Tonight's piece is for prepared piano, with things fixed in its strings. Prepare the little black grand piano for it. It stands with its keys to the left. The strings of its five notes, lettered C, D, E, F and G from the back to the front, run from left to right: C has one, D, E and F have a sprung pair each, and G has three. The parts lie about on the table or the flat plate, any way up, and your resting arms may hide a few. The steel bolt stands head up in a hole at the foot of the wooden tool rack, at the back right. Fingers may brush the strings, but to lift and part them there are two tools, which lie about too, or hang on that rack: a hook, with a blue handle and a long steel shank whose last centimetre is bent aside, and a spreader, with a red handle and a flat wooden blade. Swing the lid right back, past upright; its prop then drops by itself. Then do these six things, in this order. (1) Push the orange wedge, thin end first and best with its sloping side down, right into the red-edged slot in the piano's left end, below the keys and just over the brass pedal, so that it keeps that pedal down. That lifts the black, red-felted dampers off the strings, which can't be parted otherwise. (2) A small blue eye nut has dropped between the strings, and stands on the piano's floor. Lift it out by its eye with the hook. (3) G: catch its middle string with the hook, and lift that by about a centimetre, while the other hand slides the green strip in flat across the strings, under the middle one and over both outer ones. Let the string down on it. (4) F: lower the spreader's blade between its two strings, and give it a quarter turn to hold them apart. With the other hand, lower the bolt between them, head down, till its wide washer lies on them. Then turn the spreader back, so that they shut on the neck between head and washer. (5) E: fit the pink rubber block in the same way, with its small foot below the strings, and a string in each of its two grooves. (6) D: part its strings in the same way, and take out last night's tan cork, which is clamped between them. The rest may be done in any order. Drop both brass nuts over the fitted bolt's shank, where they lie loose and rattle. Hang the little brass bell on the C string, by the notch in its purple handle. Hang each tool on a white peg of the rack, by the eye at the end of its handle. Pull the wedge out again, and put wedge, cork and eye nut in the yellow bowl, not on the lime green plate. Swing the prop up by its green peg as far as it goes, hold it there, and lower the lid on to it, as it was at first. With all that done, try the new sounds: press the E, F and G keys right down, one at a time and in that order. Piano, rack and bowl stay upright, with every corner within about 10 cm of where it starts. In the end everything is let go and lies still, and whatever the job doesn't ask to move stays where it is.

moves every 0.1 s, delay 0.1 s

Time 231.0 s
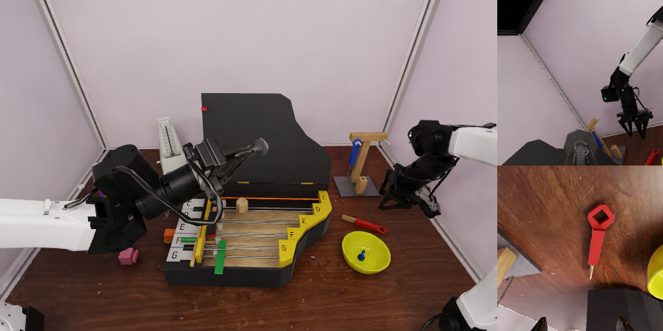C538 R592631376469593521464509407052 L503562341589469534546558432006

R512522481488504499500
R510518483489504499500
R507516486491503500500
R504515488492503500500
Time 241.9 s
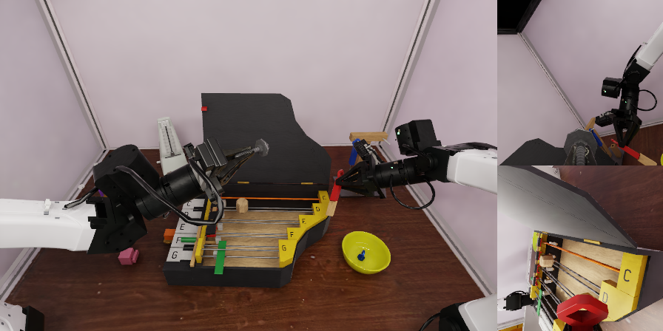C538 R556610370420551532559578522014 L504564341590473535544558431007

R474466487534478505490 L504525505480493515494
R475465487535478505490 L503525505478493516494
R475466486535479505490 L501525506477492516494
R475467484535479506490 L501528506476492517495
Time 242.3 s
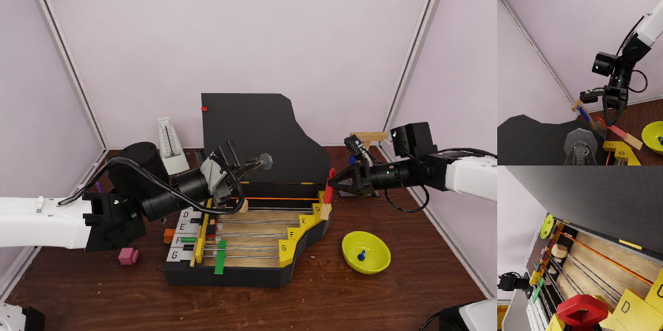C538 R549606367414543528551571548014 L507571343590493542540551424007

R476467482535480506490 L501532505476492518495
R476467482535480506490 L501535504476492518494
R477468482536480506490 L501538504476492519494
R476468481536480507490 L502543504475492520494
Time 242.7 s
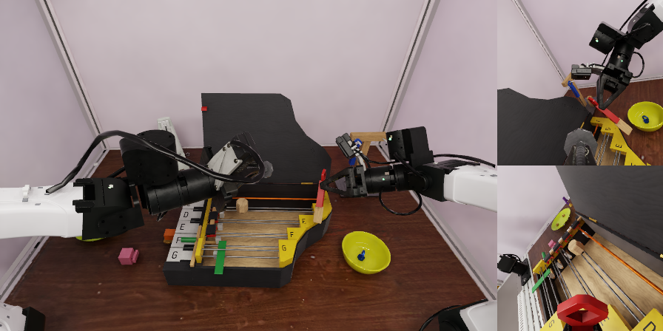C538 R542603361409534522539557573013 L508577345586517547538540417007

R477470480536481507490 L503547504475492521494
R477471479536482508490 L502547502475491521494
R477471478537482508490 L500545502475492520494
R477472478537482509490 L498544502475492520495
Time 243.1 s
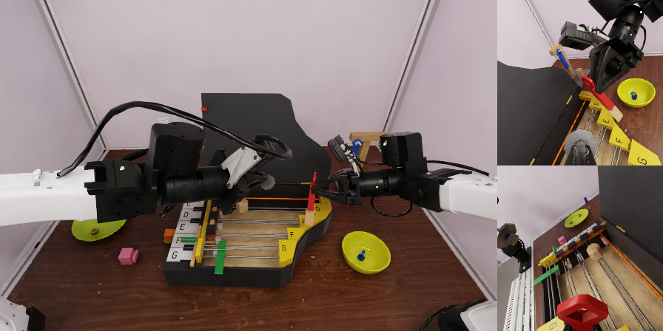C538 R536602356405528516527542587013 L510586346580538547537529412007

R474475478537483509490 L497542501475492520494
R472478478537483509490 L496542501475491520494
R471488480535485509490 L496542500475492521494
R472498485532487509490 L494543499475492521494
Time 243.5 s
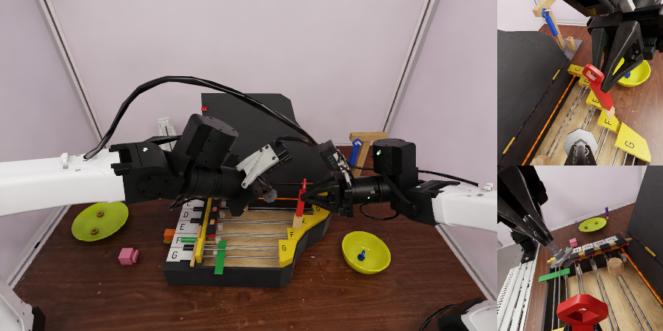C538 R528601349402519507510519598013 L512594348569559541539517410007

R481505493524492507490 L493543499475492521494
R488505499518496506490 L490543499475492521494
R495493504515499506490 L488540498478493518494
R497486504514499506490 L487536496482494515494
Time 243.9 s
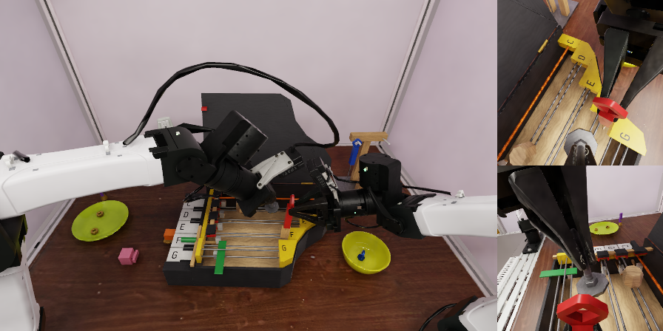C538 R524608346401517502504509600013 L515604349556576532543507410007

R498485503511499505490 L486532495486495512494
R499487502510499504490 L488524495489496509494
R499489501508499503490 L491518497491497506495
R499490501508499503490 L492513498493497505494
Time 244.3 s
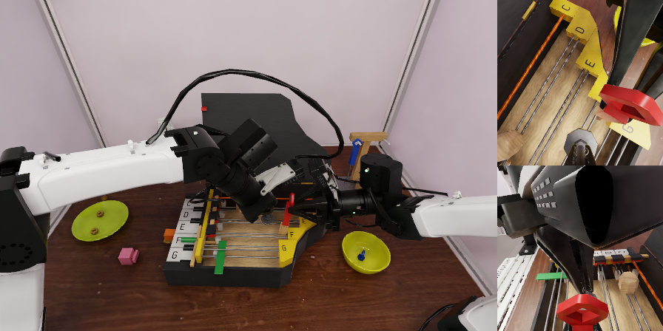C538 R523606347401515503503506600013 L513611348548584526545502411007

R499490501507499503490 L493512499495497503494
R499490501507499503490 L493512500496498503494
R499490501507499503490 L493514499496498502495
R499491501507499503490 L493516499496498502494
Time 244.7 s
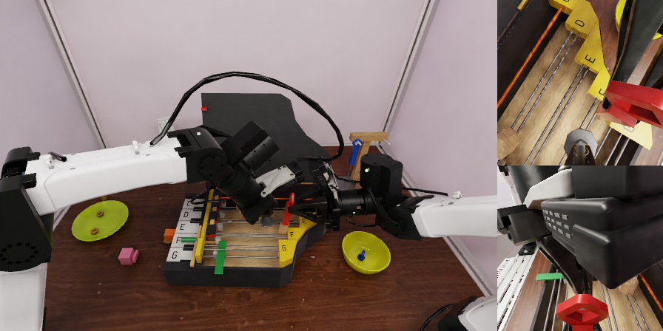C538 R523606347401514503503505600013 L513612348547585525545501411007

R499491501507499503490 L493516499496498502494
R499491501506499503490 L494513500497498502494
R499491501506499502490 L495509501497498501494
R499491501506499502490 L495509501497498501494
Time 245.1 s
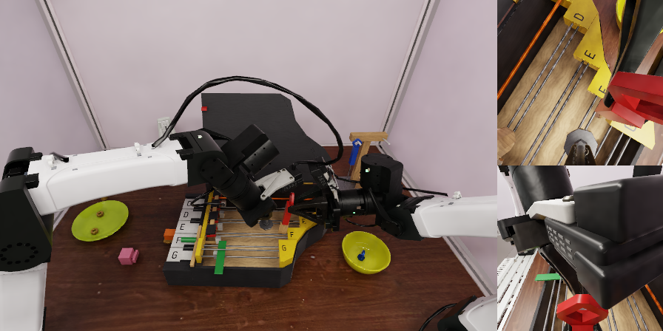C538 R523606347401514503503504600013 L512614348547585524545501411007

R499491501506499502490 L495509501497498501494
R499491501506499502490 L495509501497498501494
R499491501506499502490 L495509500497498501494
R499491501506499502490 L495509500497498501494
R499491501505499502490 L495508500498498502495
R499492501504499502490 L496507500
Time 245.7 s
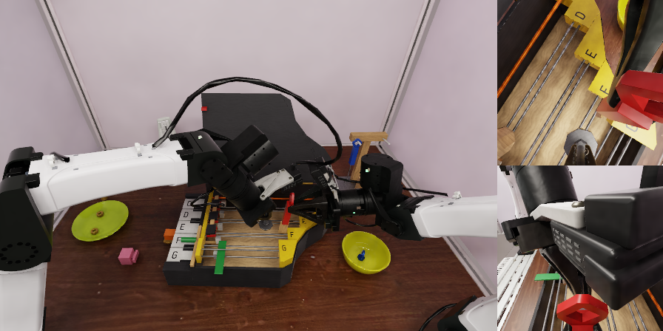C538 R523606347401514503503503600013 L512614348546585524546500411007

R499492501504500502490 L496506500
R499492501503500502490 L496506500
R499492501503500502490 L496506500
R499493501503500502490 L496506500
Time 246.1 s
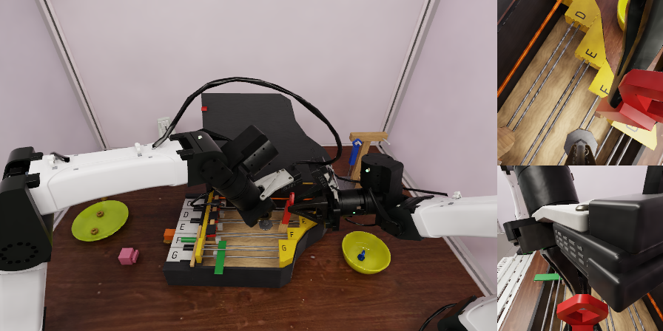C538 R523606347401514503503502600013 L512614348546585524546500411007

R500493501503500502490 L496506500
R499493500 L496506500
R500494500 L496506500
R500494500 L497505500
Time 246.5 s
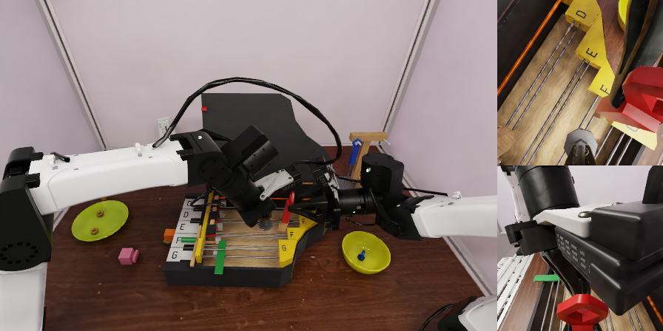C538 R523605347401513503503501600013 L512615348546586524547499412007

R500495500 L498503500
R500495500
R500495500
R500495500
R500495500
R500496500
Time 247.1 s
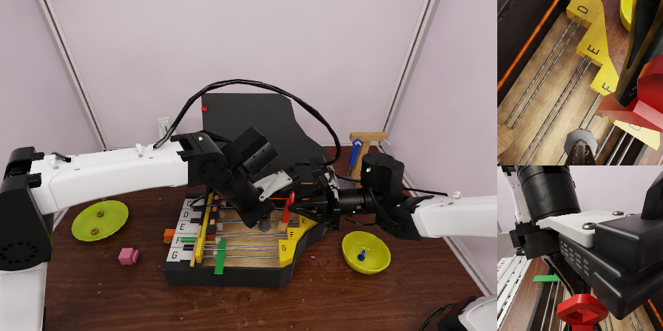C538 R523605347401513503503500600013 L511616348545586523547499412007

R500496500
R500496500
R500496500
R500496500
R500496500
R500496500
R500496500
R500497500
R500497500
R500497500
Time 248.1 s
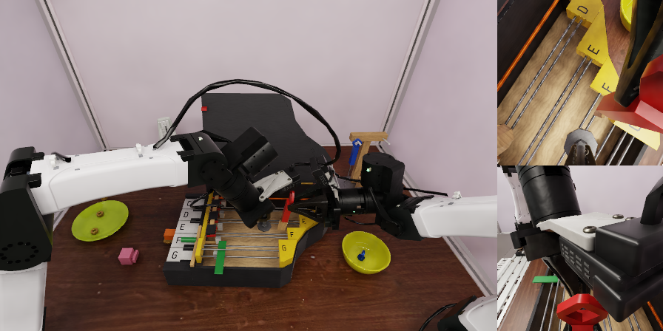C538 R523605347401512503503499600013 L511616348545586523547499412007

R500498500
R500498500
R500498500
R500498500
hold
R500498500
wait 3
R500500500 L500501499500498500494
R500502500 L501503498500495500494
R499506500 L500506498500489500494
R499509499 L501507498500486500494
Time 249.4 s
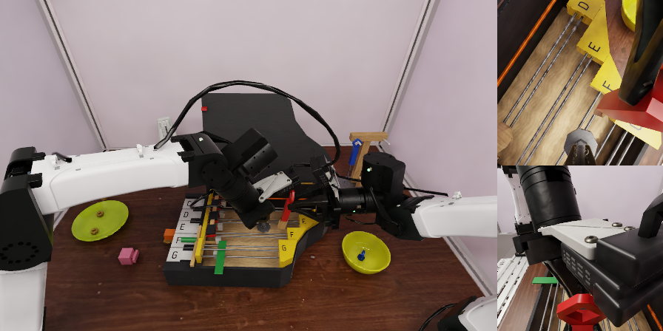C538 R523604347401511503503498600013 L510617348543587524552499414007

R499511499 L502506500501486499494
R500514500 L504505498502485499494
R500516500496500498490 L505505498502484498495
R500517500496500498490 L506503499502485498494
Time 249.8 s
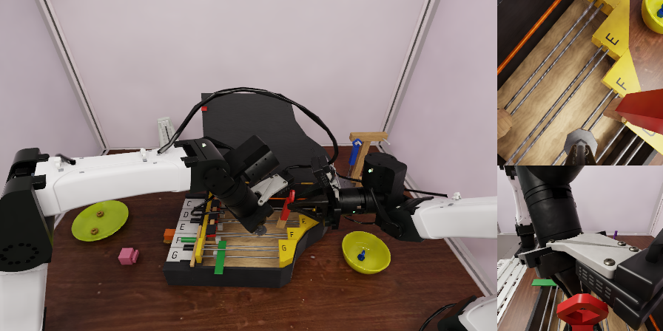C538 R523603347401510503503496600013 L509620348538588528561499421007

R500516500495500498490 L506503500502487497495
R500516500496500498490 L506501501503487497494
R500514500495500498490 L506499501503491497494
R500514500495500498490 L507498500503494498495
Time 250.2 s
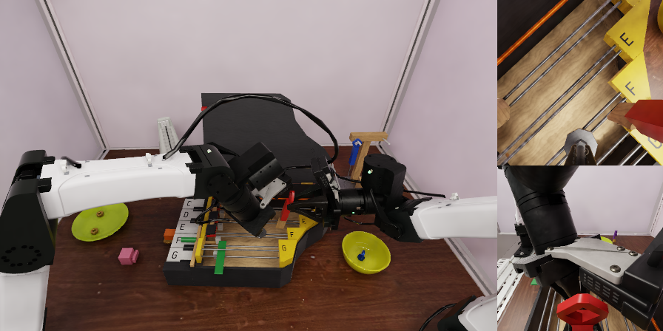C538 R523604347400509503503495600013 L509621348535588533570499428007

R500514499495500498490 L507498499503497498494
R500514499495500497490 L507498499503498498494
R500515499495500497490 L507498499503498498494
R500515500495500497490 L507498499502499498494
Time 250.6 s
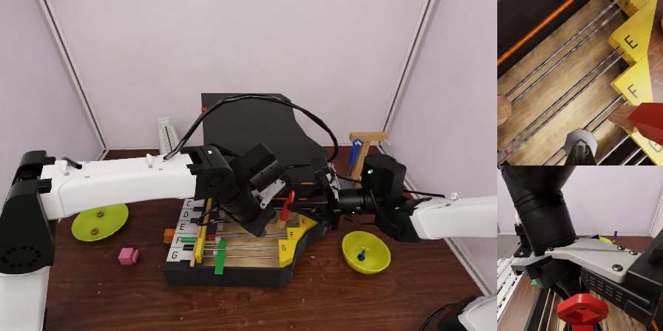C538 R523604347400509503502495600013 L509621348534588533571499430007

R501515500495500497490 L507498499503499498494
R501515500495500497490 L507498499503499498495
R501515500495500497490 L507498499503499498494
R501515500495500497490 L507498499503500498494
R501515500495500497490 L507498499
R501514500495500497490 L507498498
R501512500496500498490 L507498498
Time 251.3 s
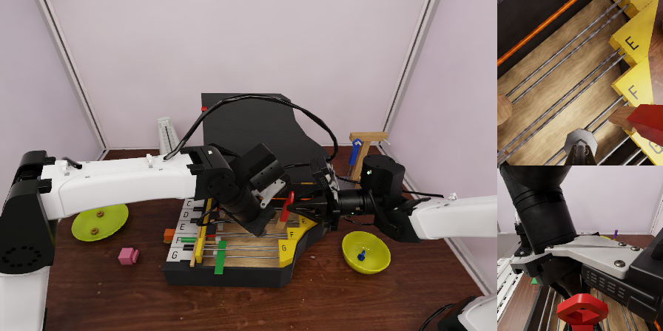C538 R523606347401511503502498600013 L509621348534588534572499430007

R501506500 L507498498
R501503500 L507498498
L507499498
L507498498
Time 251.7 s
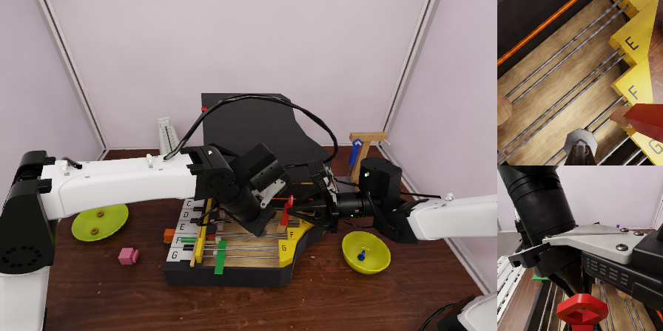C538 R523607347401512502502499600013 L509621348534588534572499430007

R501507499499501499490 L506498498
R501513498498501499490 L505498499
R500515498 L505498499
R498513500 L505498499
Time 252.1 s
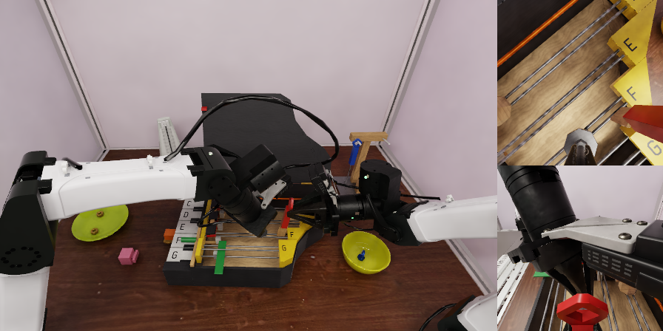C538 R523609346401512502502499600013 L509621348534587534572499430007

R497516500 L505498499
R497515499 L505499499
R497513497 L505499499
R496511497 L505498499
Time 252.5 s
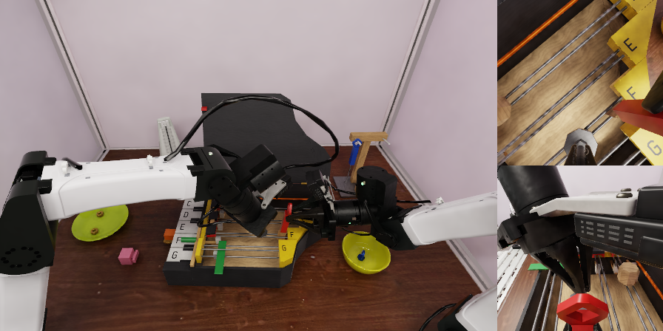C538 R523615347401514504505501600013 L509621348535587535572499430007

R497508497 L505498499
R497505497 L504498499
R498497497 L504499498
R497493496502499503490 L505498498
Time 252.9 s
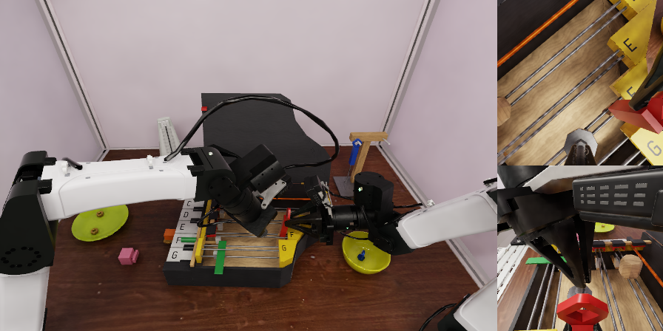C538 R523618347401514504505501600013 L509621348535587535572499430007

R497492496501503503490 L505498498
R498492496500507503490 L504498498
R499493497499514502490 L504498498
R500490498498520503490 L504499498
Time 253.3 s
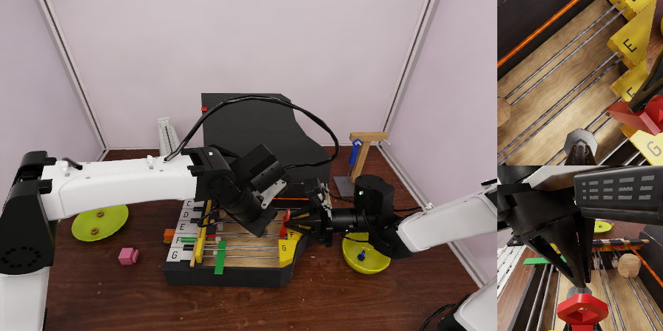C538 R522619347402514510511501599013 L510621348535587535572499430007

R500494499495524501490 L504499498
R502498501493527501490 L504498498
R502498504493528501490 L504498498
R503498504494528501490 L504499498
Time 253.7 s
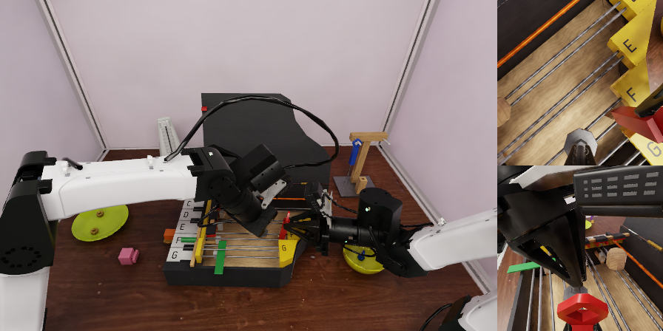C538 R522619345407516532533503594013 L510621348535587535572499430007

R499487508495528504490 L504499498
R496477510497527507490 L504498498
R496481510497526506490 L504498498
R497484509496524505490 L504499498
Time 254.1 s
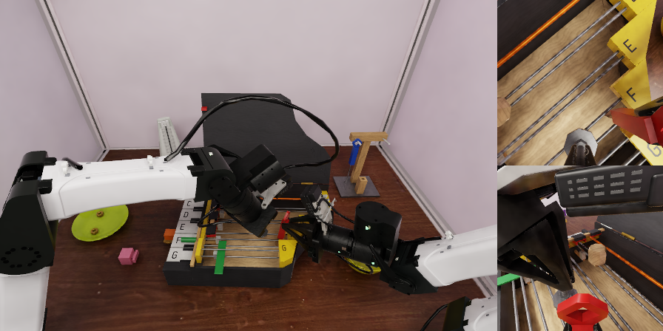C538 R521619346418518554556505583013 L510621348535587535572499430007

R498485508497518505490 L504499498
R499485506497517506490 L504498498
R499485505498517506490 L504498498
R499485505498519506490 L504498498
